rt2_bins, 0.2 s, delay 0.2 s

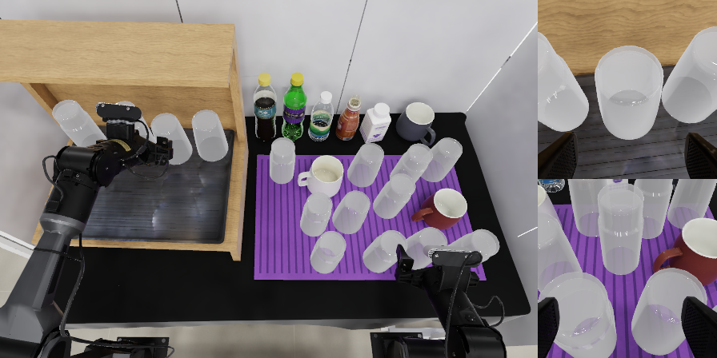R 186 -314 181, 82 -5 -57, -6 -100 -1, 81. L 401 243 264, 67 -12 -73, -17 -99 1, 70. Camera -1 -5 865, 46 0 -89, -1 -100 -1

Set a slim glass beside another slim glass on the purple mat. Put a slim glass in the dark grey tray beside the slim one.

0 144 127 127 128 138 128 52 125 105 124 127 127 113 79
